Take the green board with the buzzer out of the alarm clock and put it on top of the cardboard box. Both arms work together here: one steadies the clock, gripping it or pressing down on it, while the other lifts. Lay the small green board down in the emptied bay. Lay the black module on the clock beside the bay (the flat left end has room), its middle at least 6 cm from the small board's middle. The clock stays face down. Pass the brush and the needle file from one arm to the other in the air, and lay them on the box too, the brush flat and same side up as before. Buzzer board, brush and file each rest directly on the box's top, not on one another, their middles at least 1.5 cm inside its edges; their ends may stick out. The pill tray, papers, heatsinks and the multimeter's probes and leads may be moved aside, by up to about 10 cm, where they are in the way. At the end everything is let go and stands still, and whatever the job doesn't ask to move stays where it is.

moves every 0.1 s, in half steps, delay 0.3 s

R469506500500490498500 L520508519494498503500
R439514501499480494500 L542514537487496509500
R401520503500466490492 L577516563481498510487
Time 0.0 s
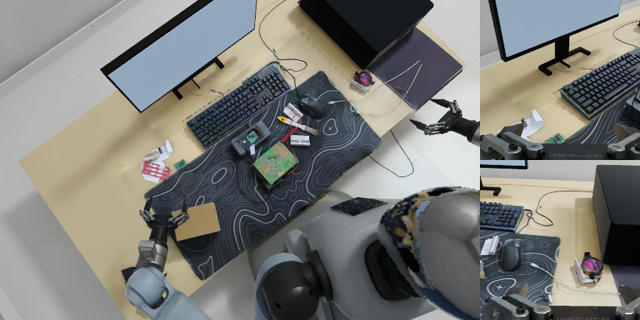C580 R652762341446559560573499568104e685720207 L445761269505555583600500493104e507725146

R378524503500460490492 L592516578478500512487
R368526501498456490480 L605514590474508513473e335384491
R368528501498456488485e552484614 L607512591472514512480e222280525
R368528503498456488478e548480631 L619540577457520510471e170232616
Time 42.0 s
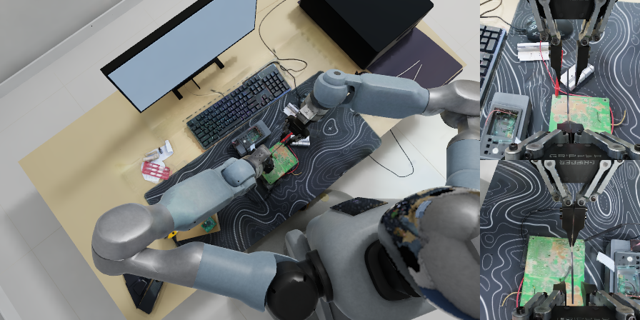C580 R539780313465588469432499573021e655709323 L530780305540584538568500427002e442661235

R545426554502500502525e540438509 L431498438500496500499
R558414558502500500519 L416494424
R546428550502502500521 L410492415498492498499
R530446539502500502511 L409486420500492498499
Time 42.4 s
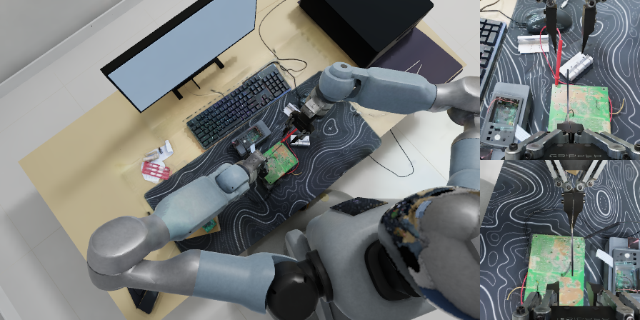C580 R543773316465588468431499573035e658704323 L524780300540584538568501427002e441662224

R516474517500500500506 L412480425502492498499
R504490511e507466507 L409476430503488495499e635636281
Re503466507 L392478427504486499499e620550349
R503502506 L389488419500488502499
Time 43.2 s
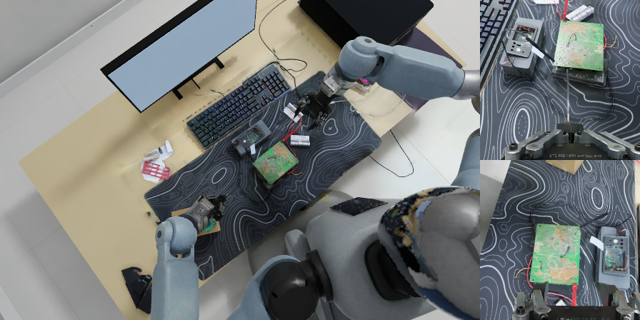C580 R552760325465588468431499573058e665691324 L487776266538583540572500431002e468690150

R505500505 L399528418498490500499
L401542421500492502499
L427556439498494500499
L451566458498494498499
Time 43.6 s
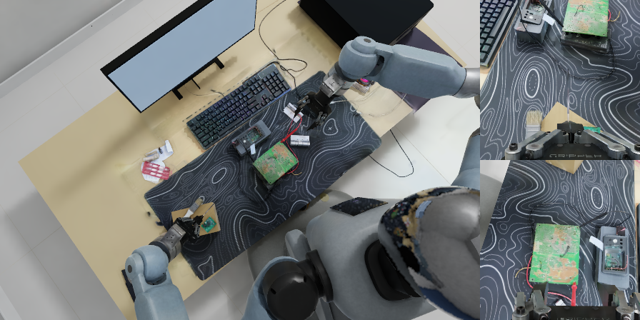C580 R552760325465588468431499573058e665689325 L468777250537583542575500434002e478689142

Re501474504 L479552484
Re501472504 L491538494
L498516502
L498506502
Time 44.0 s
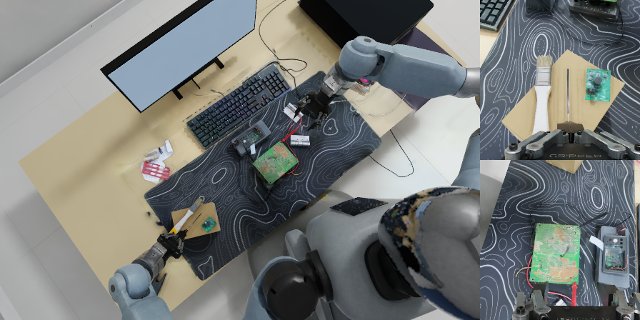C580 R552760325465588468431499573058e665688325 L455788239535584542577500436002e479689141

hold
hold
L499498504
L499498504
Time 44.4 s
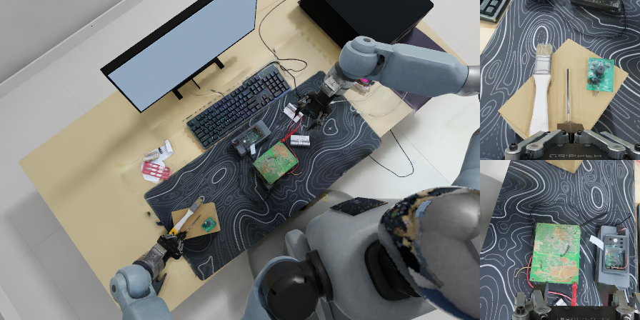C580 R552760325465588468431499573058e665685325 L455791238535584542577500436002e478690142

hold
hold
hold
hold
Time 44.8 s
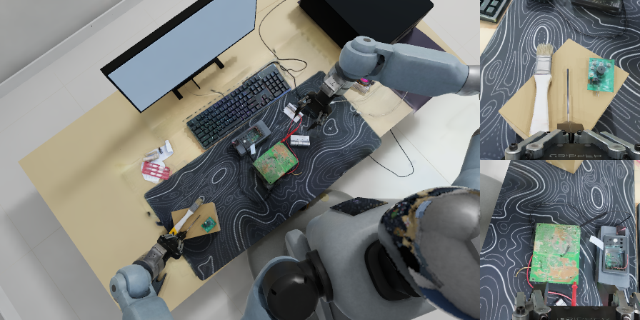C580 R552760325465588468431499573058e665685326 L455791238535583542577500437002e478690142

L500500500500500500514
L500500500500500500514
L500498500500500500511
hold
L491472487500500500507
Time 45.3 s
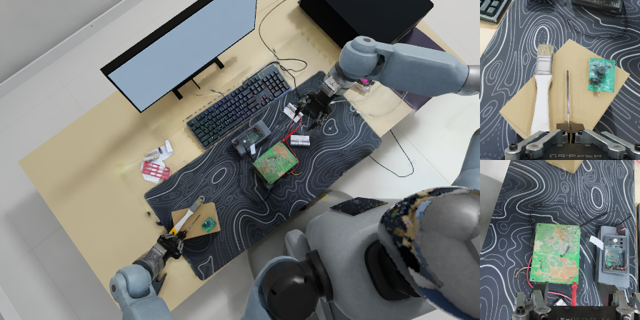C580 R552760325465588468432499573058e665685326 L455791238535583543577500437007e478690142

L483448477500500500507
L471420467500500502524
L469402463500500502521
L472416469500500502524
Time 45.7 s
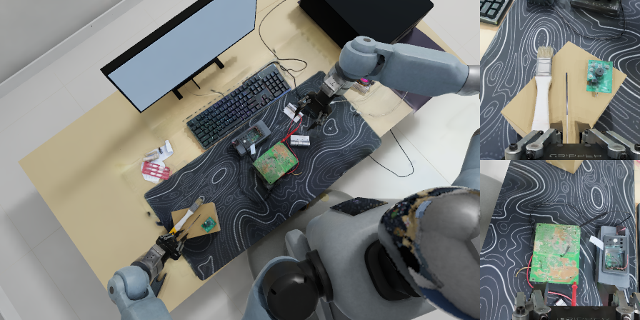C580 R552760325465588468432499573058e665685326 L454788237535583543577500436018e479689141

L479438476500500502514e504452491
L489468486500498500508e497458496
L496492491
hold
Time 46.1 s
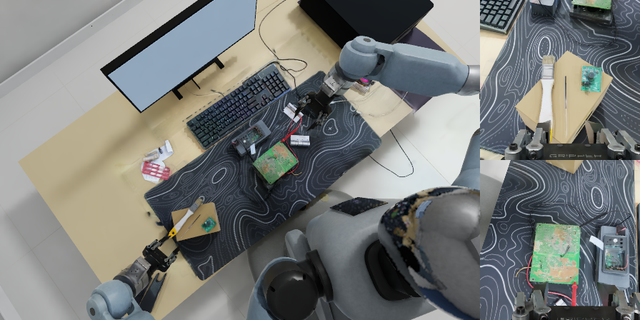C580 R552760325465588468432499573058e665685326 L449771231535583543577501436045e484685138

hold
hold
hold
hold
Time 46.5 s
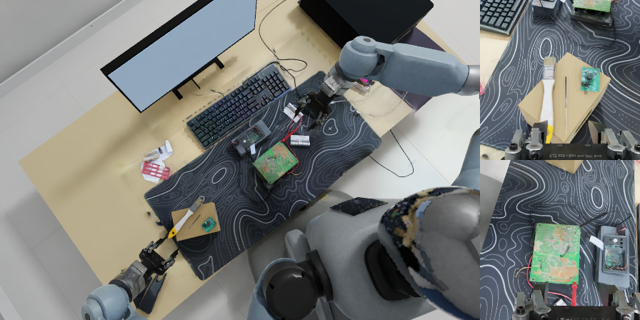C580 R552760325465588468432499573058e665685326 L448768230534583543577501437049e483681137

hold
hold
hold
hold
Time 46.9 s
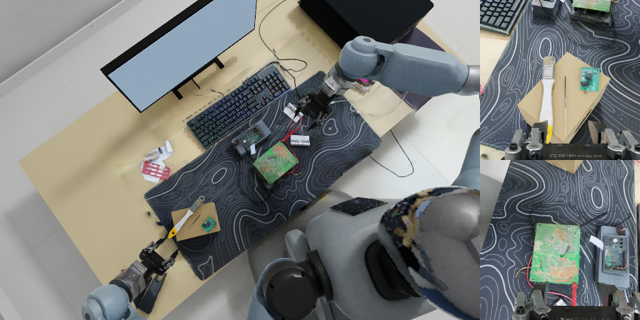C580 R552760325465588468432499573058e665685326 L448768230535583543577501437049e483681137

hold
hold
hold
hold
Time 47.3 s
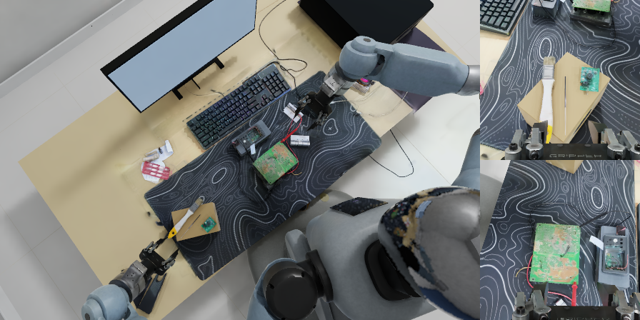C580 R552760325465588468432499573058e665685326 L448768230535583543577501437049e483681137

done
